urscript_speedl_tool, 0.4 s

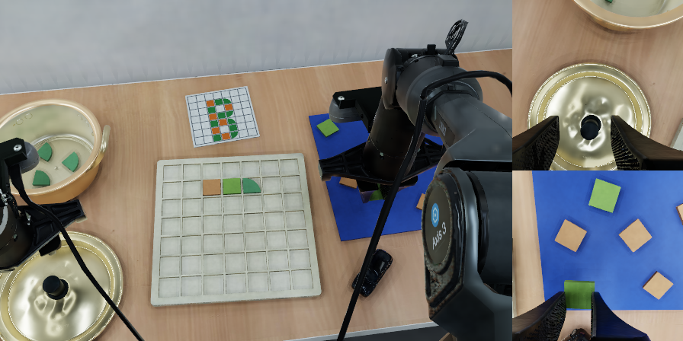R 160 596 328, 1 100 0, 99 -1 12, 24. L -269 560 225, -9 98 18, 90 0 44, 44. Camera 655, 0 86 52, 100 0 0

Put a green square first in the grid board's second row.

speedl(in_tool([0.010, -0.116, -0.006, -0.03, -0.06, 0.02]), a=5) # right
rq_move(210) # right
speedl(in_tool([0.093, 0.021, -0.007, -0.01, -0.14, 0.06]), a=5) # left
rq_move(141) # left
